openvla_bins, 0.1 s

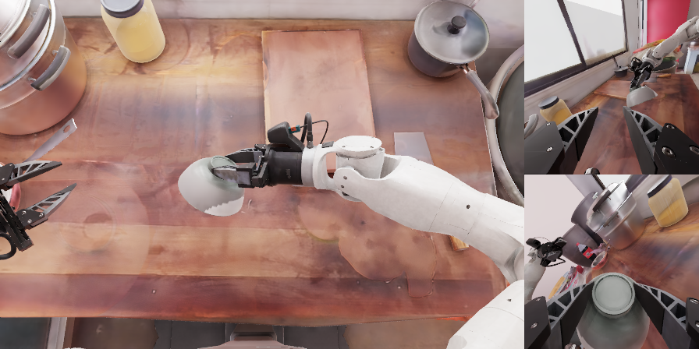R -70 -16 726, -96 -4 29, 28 -43 86, 60. L -324 6 600, 77 -45 45, 52 85 -3, 39. Camera 866, 1 -29 -96

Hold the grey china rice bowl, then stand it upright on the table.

136 123 121 102 117 137 60 147 122 126 139 134 137 123
